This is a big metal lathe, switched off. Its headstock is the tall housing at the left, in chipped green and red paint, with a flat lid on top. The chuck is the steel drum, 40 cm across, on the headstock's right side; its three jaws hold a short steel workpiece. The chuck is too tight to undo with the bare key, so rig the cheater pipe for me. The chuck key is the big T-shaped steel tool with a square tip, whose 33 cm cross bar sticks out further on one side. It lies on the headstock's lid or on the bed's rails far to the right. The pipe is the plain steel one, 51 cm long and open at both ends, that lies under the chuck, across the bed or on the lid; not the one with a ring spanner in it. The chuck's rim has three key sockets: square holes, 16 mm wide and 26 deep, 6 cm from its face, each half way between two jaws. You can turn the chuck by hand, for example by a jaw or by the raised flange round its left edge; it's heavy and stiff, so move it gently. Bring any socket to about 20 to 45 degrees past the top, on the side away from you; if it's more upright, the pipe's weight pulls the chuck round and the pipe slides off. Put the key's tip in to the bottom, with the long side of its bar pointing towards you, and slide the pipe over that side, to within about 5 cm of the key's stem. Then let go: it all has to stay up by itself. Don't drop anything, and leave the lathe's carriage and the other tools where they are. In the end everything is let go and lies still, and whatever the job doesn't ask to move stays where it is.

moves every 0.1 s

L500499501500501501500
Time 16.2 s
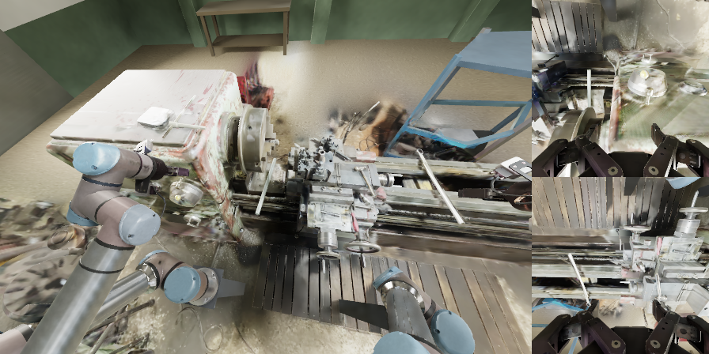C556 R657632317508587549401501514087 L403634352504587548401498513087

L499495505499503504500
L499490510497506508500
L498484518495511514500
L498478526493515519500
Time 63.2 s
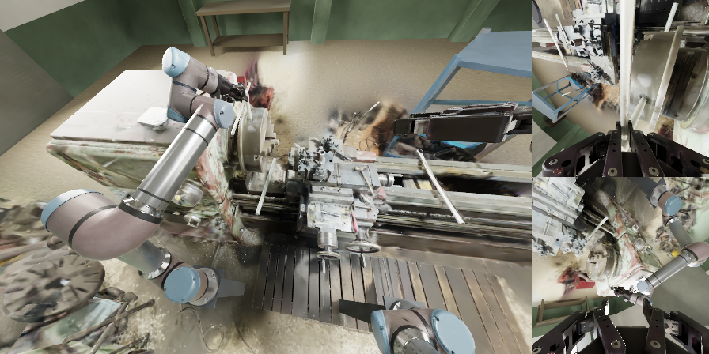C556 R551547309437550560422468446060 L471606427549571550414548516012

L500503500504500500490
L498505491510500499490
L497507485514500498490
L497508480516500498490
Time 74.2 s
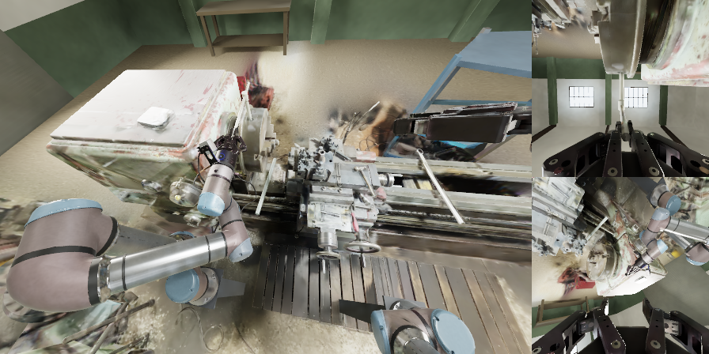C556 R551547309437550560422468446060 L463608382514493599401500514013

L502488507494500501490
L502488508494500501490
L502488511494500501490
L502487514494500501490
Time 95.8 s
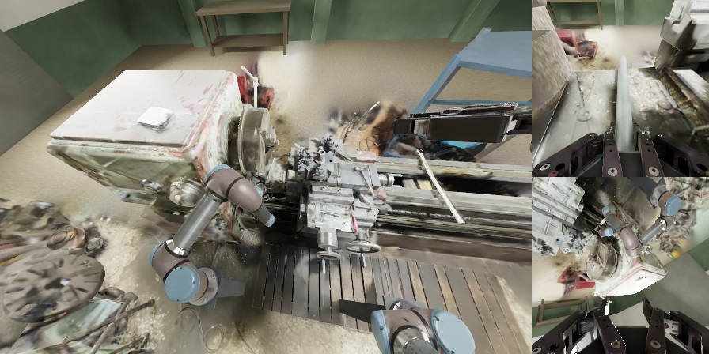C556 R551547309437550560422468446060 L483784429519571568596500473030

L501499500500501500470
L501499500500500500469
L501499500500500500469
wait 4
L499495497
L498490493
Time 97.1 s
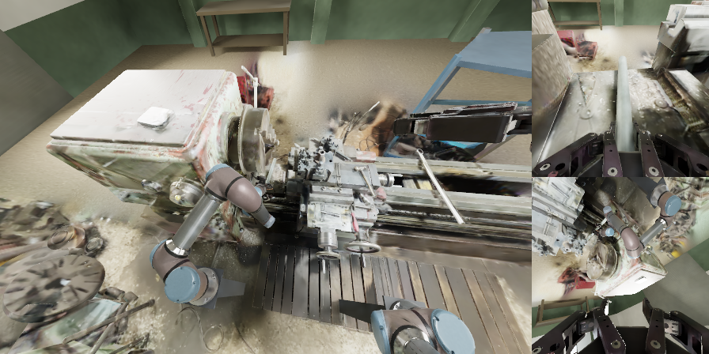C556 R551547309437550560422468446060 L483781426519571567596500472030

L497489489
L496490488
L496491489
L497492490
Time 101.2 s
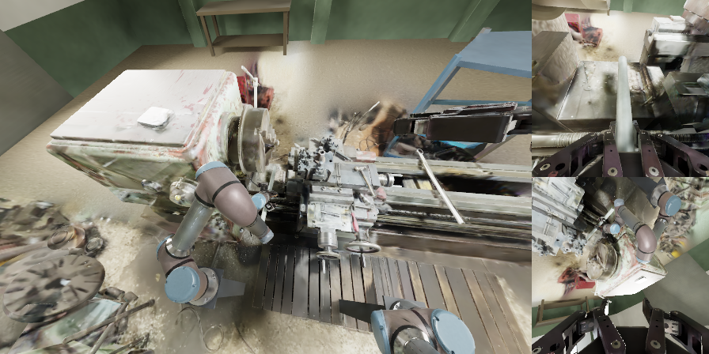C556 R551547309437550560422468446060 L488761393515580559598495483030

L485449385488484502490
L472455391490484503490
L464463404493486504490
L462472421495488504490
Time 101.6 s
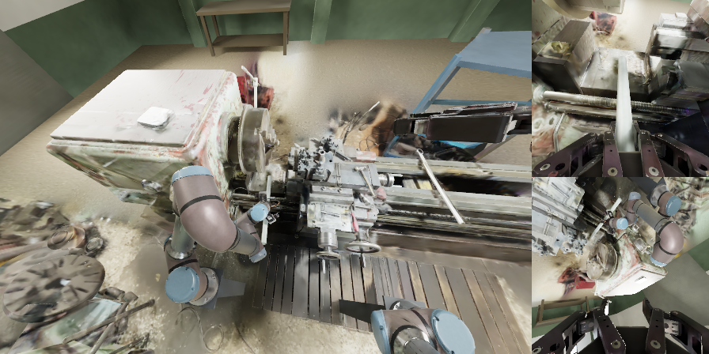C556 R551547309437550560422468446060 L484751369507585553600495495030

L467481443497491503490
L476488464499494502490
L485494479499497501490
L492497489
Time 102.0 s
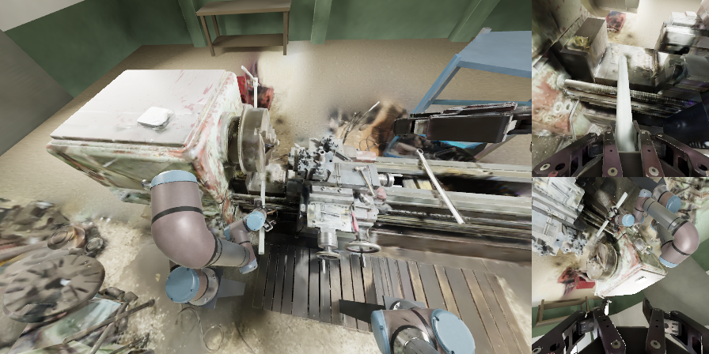C556 R551547309437550560422468446060 L477746356502586551600497502030

L496499495
L497500498
L498501499
hold
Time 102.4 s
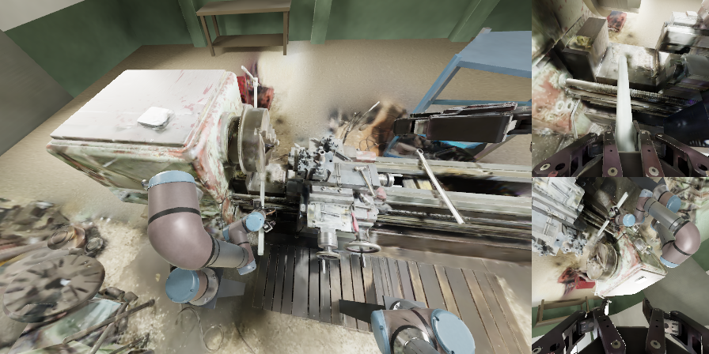C556 R551547309437550560422468446060 L476746355501586551600497502030

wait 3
L501498500500499499490
L505490500499496495490
L510477499497491489490
L516460498495485481490
L521442497492479473490
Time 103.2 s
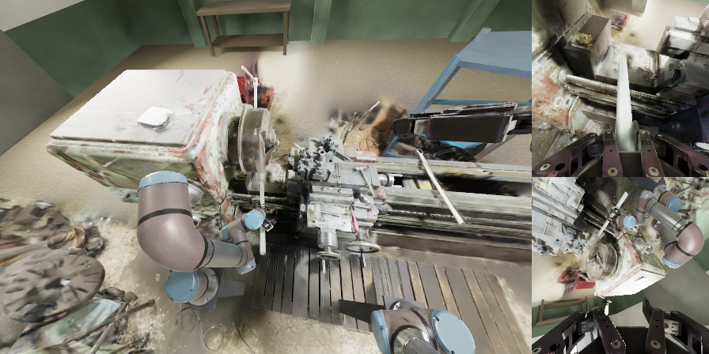C556 R551547309437550560422468446060 L478741354505587549599490509030

L523425495490473466490
L522407492487469461490
L518392488484466456490
L512378483481464453490
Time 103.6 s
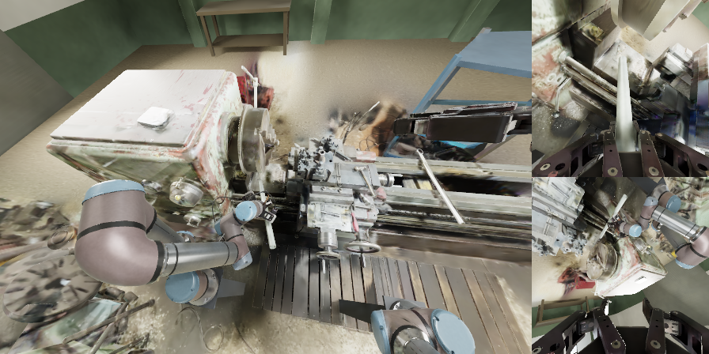C556 R551547309437550560422468446060 L483725353518588544589466531030

L503368477478464451490
L499396480483473462490
L491392475481473462490
L483390469480474462490
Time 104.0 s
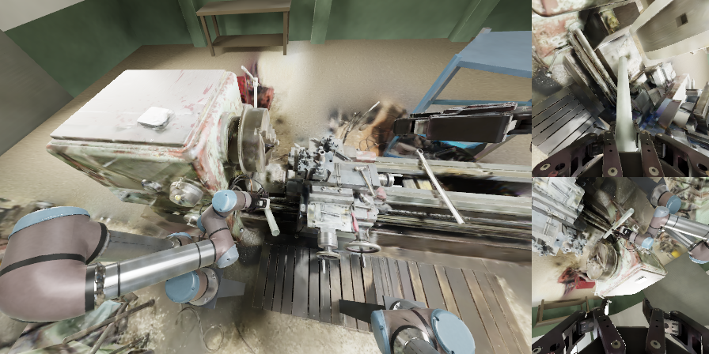C556 R551547309437550560422468446060 L484694347541583538556445562030

L475383461477474460490
L478407468482480468490
L472408463481481468490
L468413460481483470490
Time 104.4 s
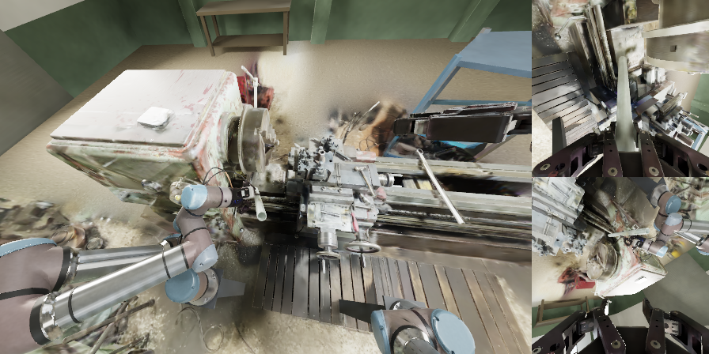C556 R551547309437550560422468446060 L478669339557575534526444579030

L464414456480484470490
L463420455481486472490
L467433459484488476490
L474450468488492482490
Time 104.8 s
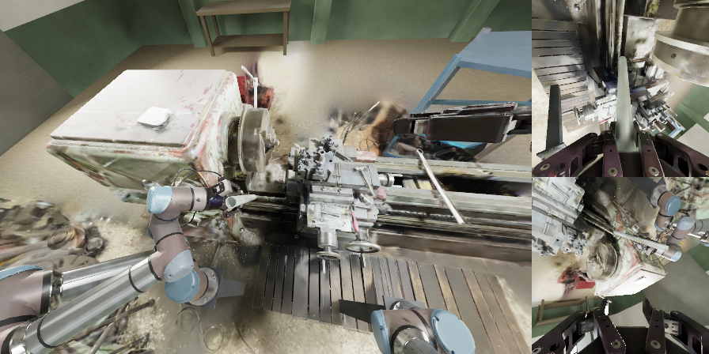C556 R551547309437550560422468446060 L470651329569565531504454589030

L483468478492495488490
L490481487495497493490
L495489493498498496490
L497493497
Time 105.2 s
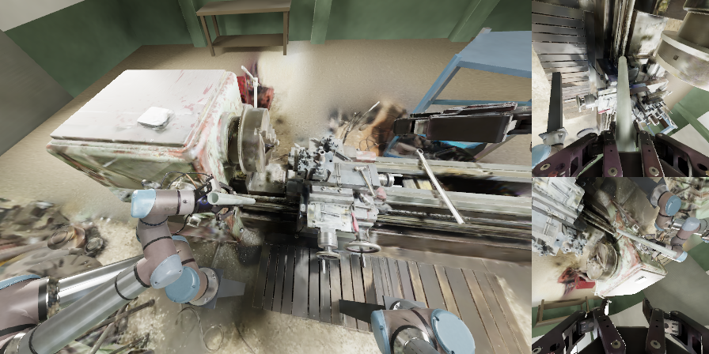C556 R551547309437550560422468446060 L466645325573561530497459591030

L499495499
L500497500
L500498500
hold
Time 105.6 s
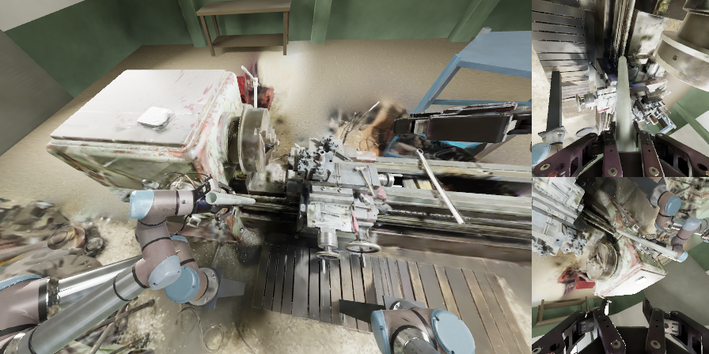C556 R551547309437550560422468446060 L466644325573561530496459591030

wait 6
L501494504500499500490
L504476517502495498490
L509449535505489495490
L513416557509481490490
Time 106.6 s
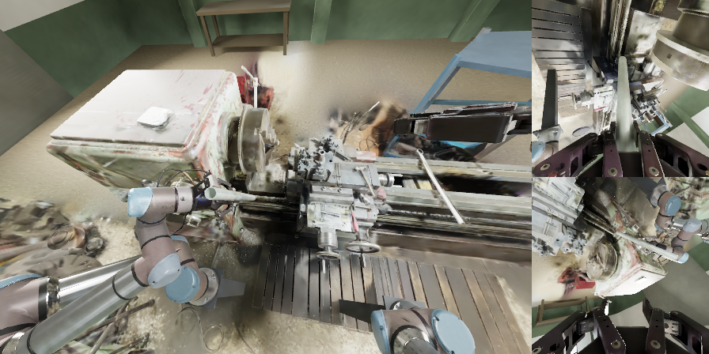C556 R551547309437550560422468446060 L467639328573559534492457590030

L515383577512474485490
L512400565510478487490
L512380576511474483490
L508411556508480487490
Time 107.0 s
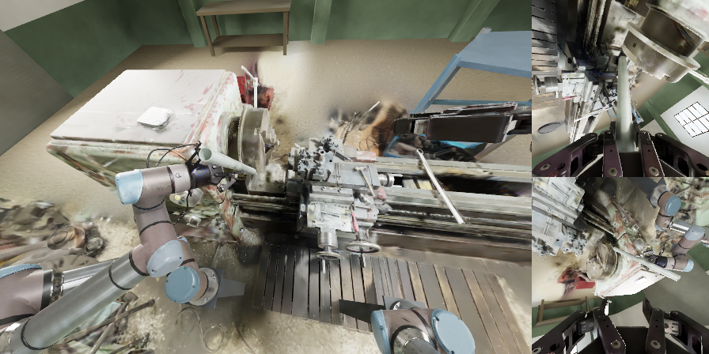C556 R551547309437550560422468446060 L471613345571546553470451582030

L506387569510475482490
L502366579511470476490
L501388565509475479490
L496372572510471474490
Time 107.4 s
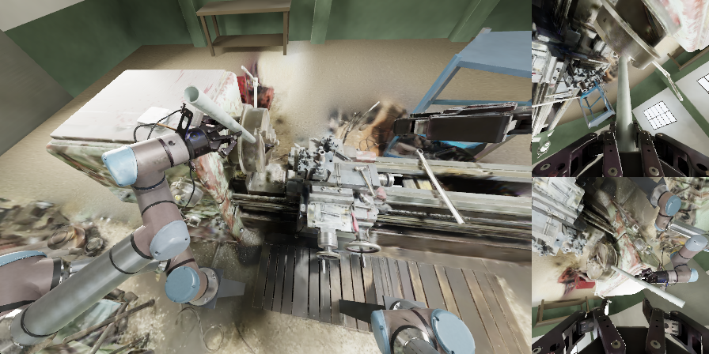C556 R551547309437550560422468446060 L472585362564530571446452569030

L495408552507478481490
L490395557508475476490
L485389558508473472490
L481384559508471468490
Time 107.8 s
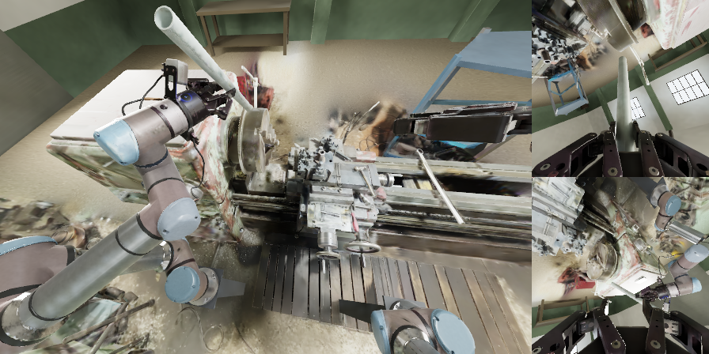C556 R551547309437550560422468446060 L470559376551513585424461552030

L484410546507477474490
L483420540506479475490
L484436532505482478490
L487451524504486482490
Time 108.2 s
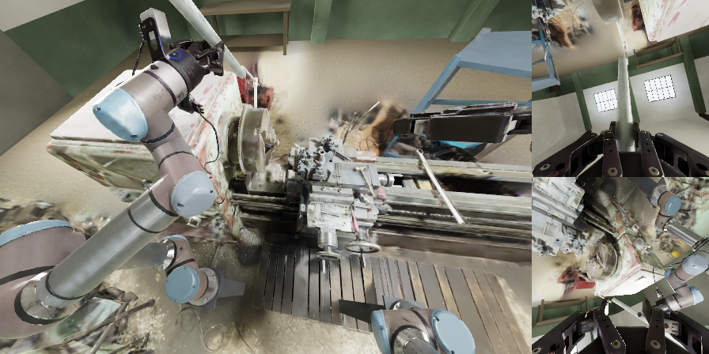C556 R551547309437550560422468446060 L465538387535498594409476534030

L490467516502490488490
L494481509501494493490
L497491505500497496490
L499496502
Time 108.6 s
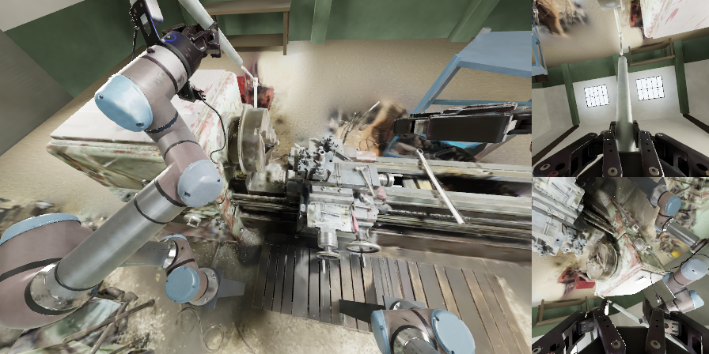C556 R551547309437550560422468446060 L463531390529494596405483527030

hold
hold
hold
hold
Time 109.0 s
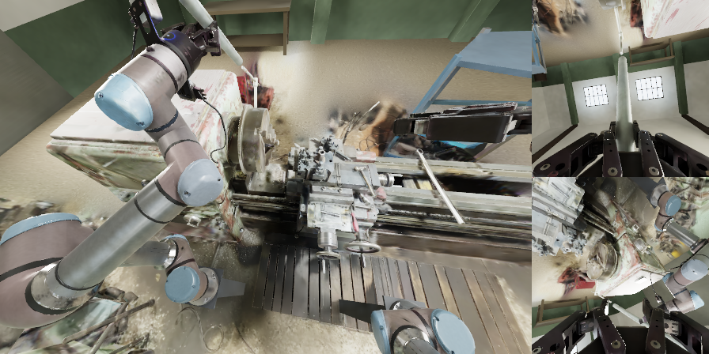C556 R551547309437550560422468446060 L463531390528494596405484527030

hold
L501506504
L501511507
L501513509
L500516511500501500490
L500516512
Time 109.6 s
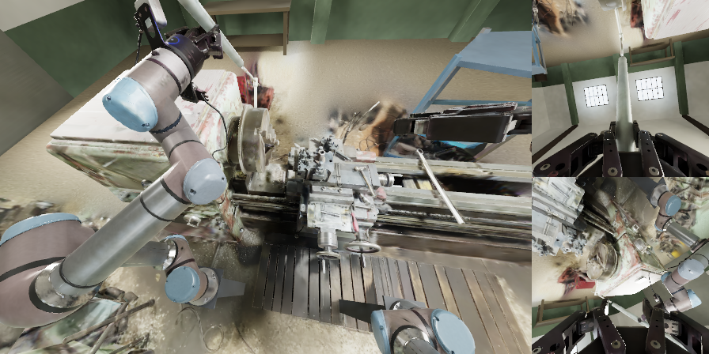C556 R551547309437550560422468446060 L464534392529494596405484527030

L500515512
L500512509
L500510509
L501509509
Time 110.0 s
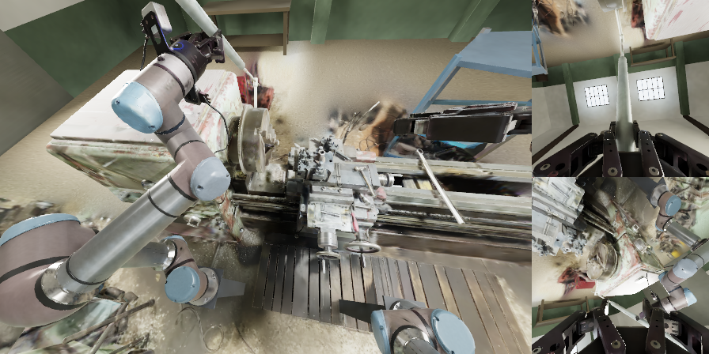C556 R551547309437550560422468446060 L464537394529494595405485528030

L501508508
L501508509
L501508509
L501507508
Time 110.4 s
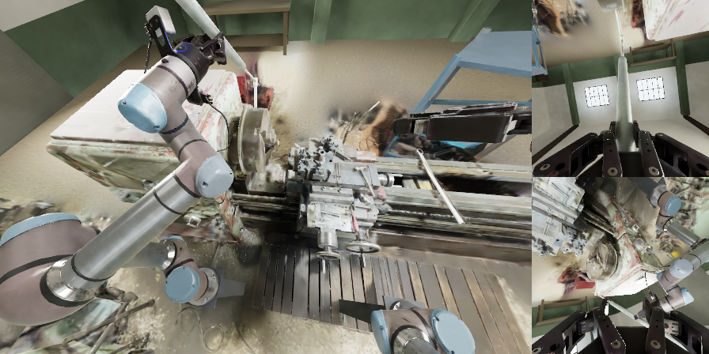C556 R551547309437550560422468446060 L464538396529494595405485528030

L500506507
L500506506
L500506506
L500506506
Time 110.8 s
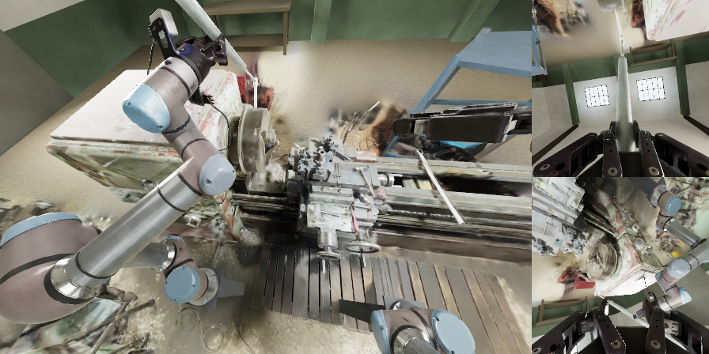C556 R551547309437550560422468446060 L464540397529494595405485528030

L500505506
L500505505
L500504505
L500504504
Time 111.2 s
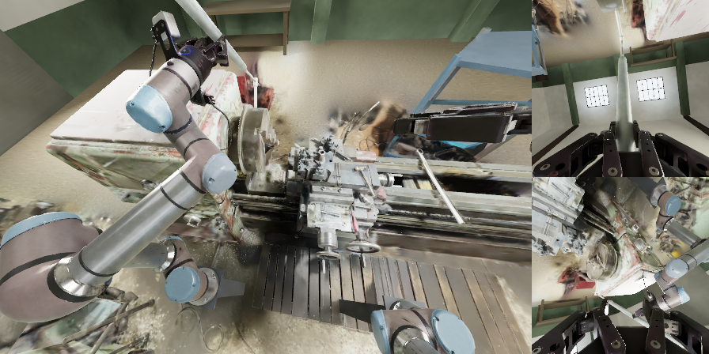C556 R551547309437550560422468446060 L465541399529494595405485528030

L500504504
L500504504
L500504504
L500504503
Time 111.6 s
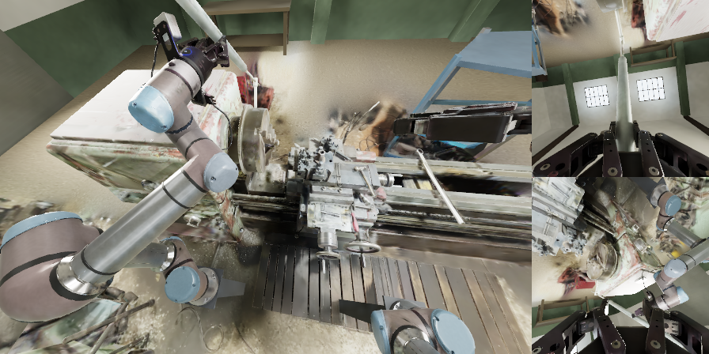C556 R551547309437550560422468446060 L465541400529494595405485528030

L500503503
L500503503
L500503503
L500504504
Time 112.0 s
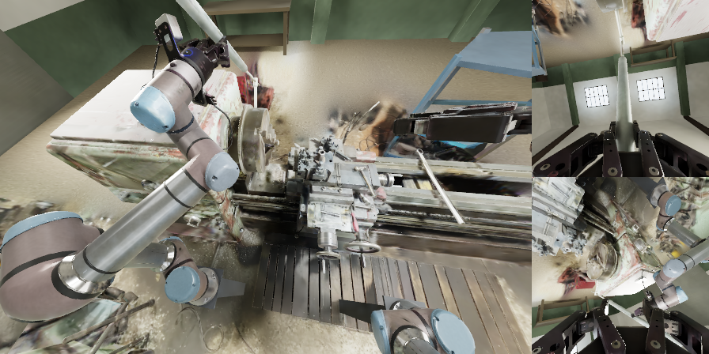C556 R551547309437550560422468446060 L465542400529494595405485528030

L500504504
L500503503
L499503502
L499502501
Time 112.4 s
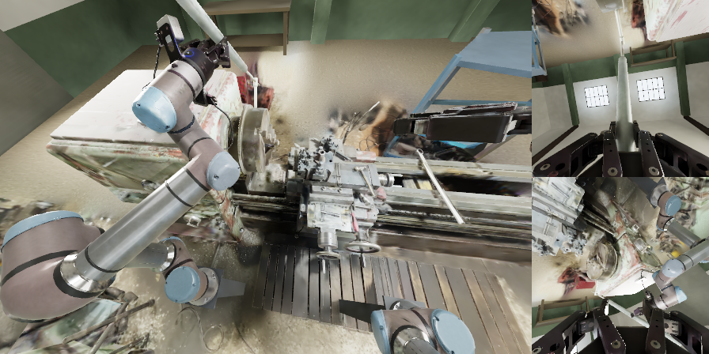C556 R551547309437550560422468446060 L465542401529494595405485528030

hold
hold
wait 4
L501503504
L501507509
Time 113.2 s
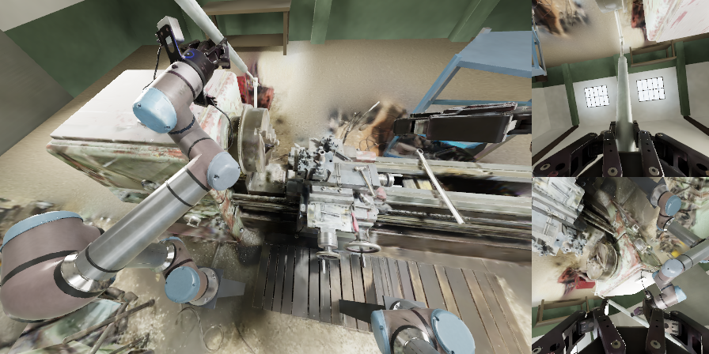C556 R551547309437550560422468446060 L465543401529494595405485528030

L502511513
L503513515
L503514516
L503515517
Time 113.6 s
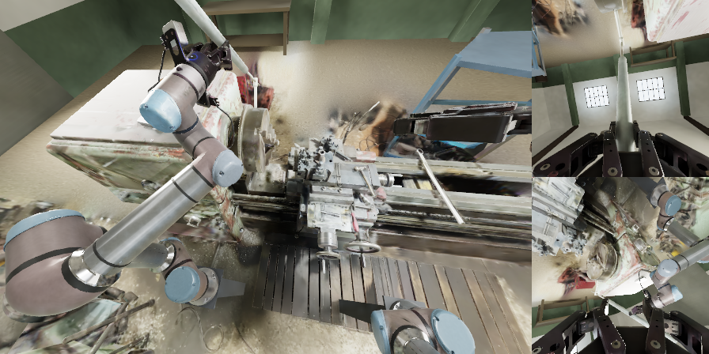C556 R551547309437550560422468446060 L465545404529494595405484528030

L503516517
L503517518
L503517518
L503517518
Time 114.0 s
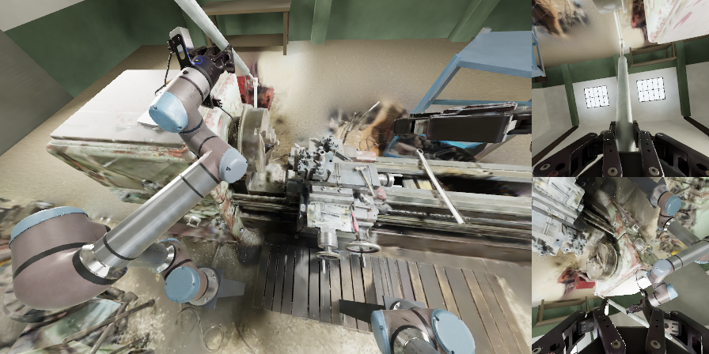C556 R551547309437550560422468446060 L466550409529494595405484528030

L503517519
L502513515
L502514513501500499490
L502516512
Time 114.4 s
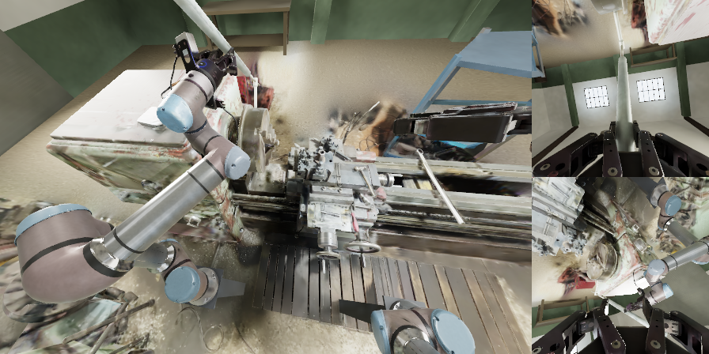C556 R551547309437550560422468446060 L466553412529494595405484528030

L502518512502500499490
L503520513503500499490
L503520513503500500490
L503521514503500500490
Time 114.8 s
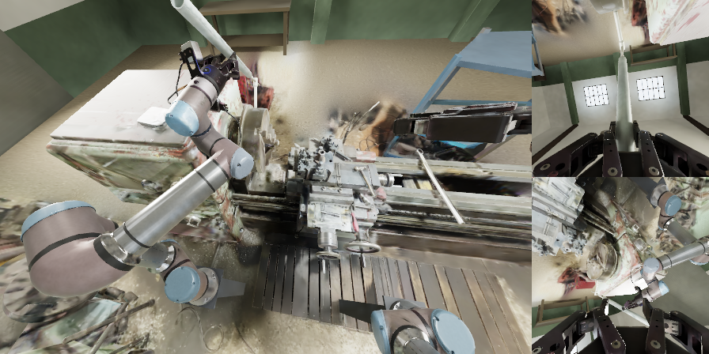C556 R551547309437550560422468446060 L467558415529492595405485528030

L502521514503500500490
L502518512
L502519509504500499490
L501520507505500499490
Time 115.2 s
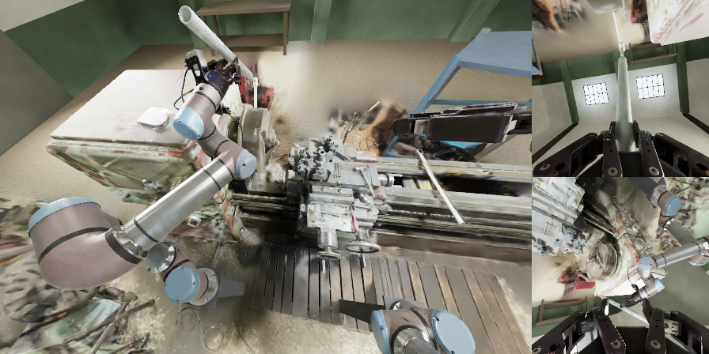C556 R551547309437550560422468446060 L467562418529489595405484527030

L501522505506500499490
L501523504506500499490
L501524504506500499490
L501525503506500499490
